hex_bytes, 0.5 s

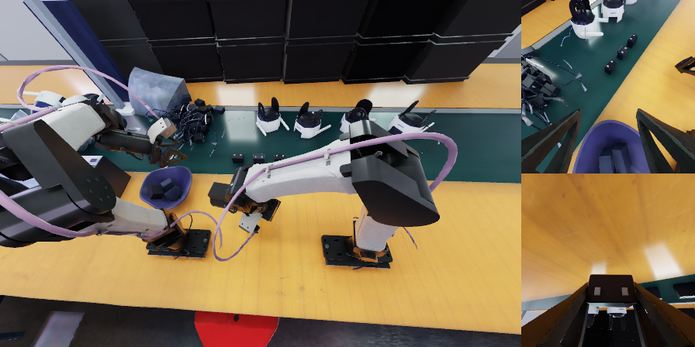R 4 528 218, 23 91 34, -85 1 53, 51. L -287 408 366, 61 69 39, 54 -1 -84, 72. Camera 594, -2 84 55, 100 3 0

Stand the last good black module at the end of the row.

63580D86091EA56BC389C8008008008008008002F6
